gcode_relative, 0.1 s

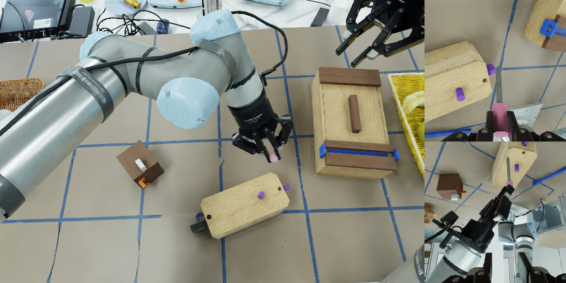R 504 -237 435, -48 69 -53, -82 -58 -1, 32. L 397 -120 242, -38 -39 -84, 16 -92 36, 18. Camera 174 -3 817, 41 3 -91, -3 -100 -4

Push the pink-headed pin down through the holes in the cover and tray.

T1 G91 G1 X0.0 Y0.0 Z0.0 A0.0 B0.0 C0.0 S31.7
T2 G91 G1 X-5.4 Y-4.4 Z-3.4 A2.8 B2.5 C0.9 S0.0
